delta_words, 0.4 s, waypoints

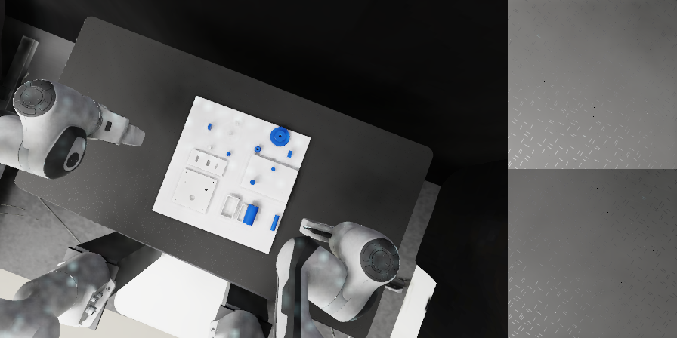R 212 770 -135, 1 100 -2, 96 -2 -29, 43. L -374 768 141, 0 100 -1, 94 -1 -35, 28. Camera 910, 0 100 5, 100 0 0

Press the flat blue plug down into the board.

R left 13 up 2 near 12 tipaway 1 tipleft 1 open 1 L right 0 open 2
